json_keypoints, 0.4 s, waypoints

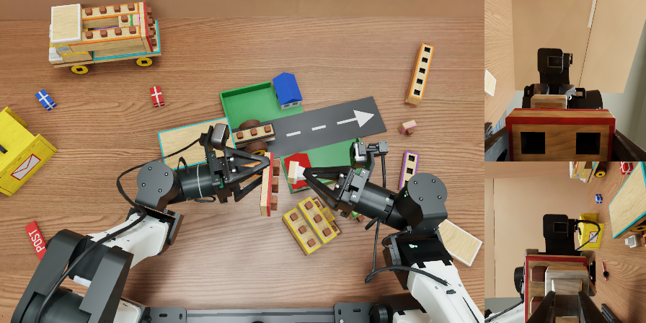R 247 -86 219, 45 89 -8, -3 -7 -100, 17. L 259 -5 224, 16 -98 8, 5 9 99, 63. Camera 31 40 899, 34 -1 -94, -2 -100 0
{"right": {"points": [193.9, -193.5, 228.5, 247.9, -85.1, 237.5, 246.9, -87.8, 200.8]}, "left": {"points": [239.8, 113.3, 214.3, 261.5, -1.2, 264.9, 257.3, -8.3, 182.4]}}

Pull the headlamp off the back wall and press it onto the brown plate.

{"right": {"points": [191.7, -193.5, 226.5, 242.7, -84.4, 226.8, 242.0, -85.8, 206.9]}, "left": {"points": [235.4, 112.9, 214.7, 253.0, -3.8, 245.1, 250.8, -7.4, 202.9]}}
